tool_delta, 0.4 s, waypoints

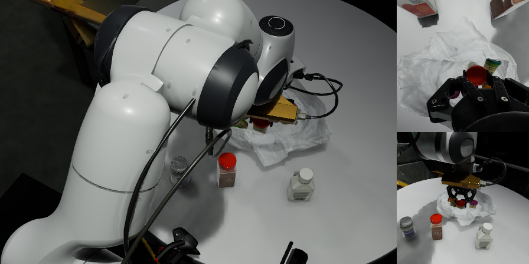R 159 1028 713, 1 100 2, -97 1 23, 50. Camera 1101, 0 83 55, 100 0 0

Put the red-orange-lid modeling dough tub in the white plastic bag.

R501500520499502500476
